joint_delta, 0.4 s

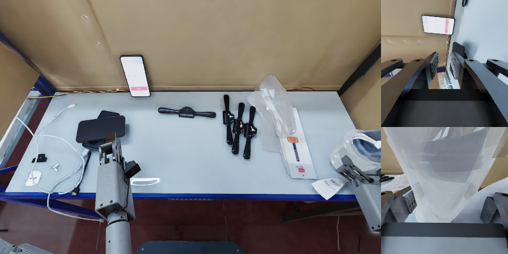R joints -124 79 82 -107 79 -27 -49, 442 -477 56, 99 -7 -15, -7 -100 1, 65. L joints 46 102 -4 -87 28 123 -21, 445 190 110, 91 33 -25, -23 -9 -97, 25. Camera 232 -21 545, 51 2 -86, 1 -100 -2

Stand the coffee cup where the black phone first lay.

R504498495509493496509499 L502501499503498497497502
